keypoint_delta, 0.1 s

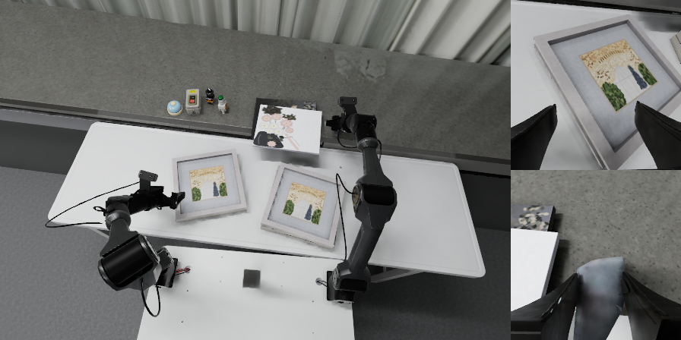R 348 846 654, 3 76 65, 100 -1 -4, 39. L -272 892 374, 41 72 56, 90 -25 -35, 85. Camera 1001, 2 89 46, 100 -2 0

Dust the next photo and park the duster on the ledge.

R524492524548490509470492510 L500500500496501502504499498
